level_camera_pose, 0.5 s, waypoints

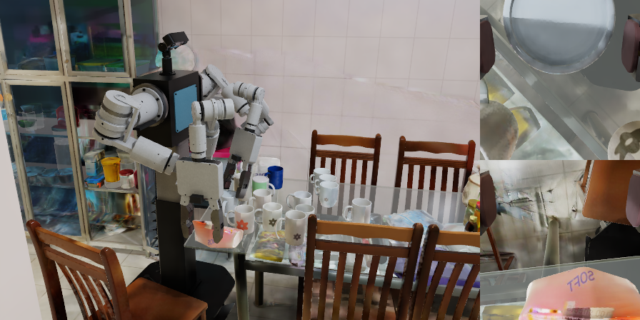R -130 776 1347, 2 100 -2, -93 2 38, 101. L -34 805 1793, -26 95 -18, -55 0 83, 102. Camera 912, 0 34 94, 100 0 0
R467694587502600498407502538101 L491701698474595482445500583102

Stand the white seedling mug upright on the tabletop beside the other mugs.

R477695585525589538406513531101 L489710697473595483445499584102
